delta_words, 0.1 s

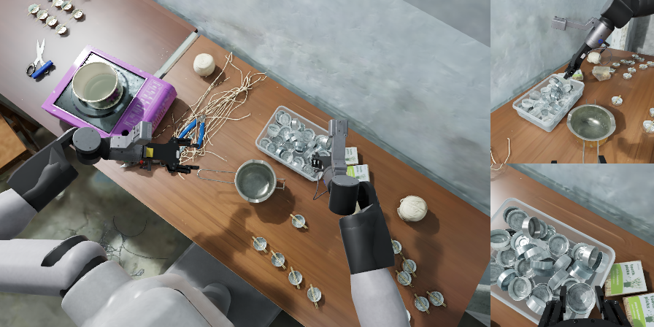R 234 935 288, 5 81 58, 100 -1 -7, 36. L -140 857 262, 90 44 3, 3 1 -100, 55. Camera 1034, 0 96 27, 100 0 0

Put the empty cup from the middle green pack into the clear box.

R left 61 down 2 away 11 tipaway 1 ccw 2 tipleft 1 close 6 L tipaway 0 open 2
